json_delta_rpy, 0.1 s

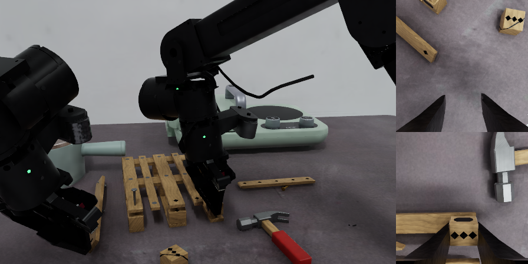R 305 -37 24, 1 -17 -99, -100 -9 1, 25. L 171 151 63, 30 -30 -91, -71 -70 0, 35. Camera -227 59 315, 94 -13 -30, -13 -99 0

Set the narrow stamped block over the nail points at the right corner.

{"right": {"position": {"x": -0.3, "y": -0.1, "z": -1.7}, "grip": 0.17}, "left": {"grip": 0.41}}
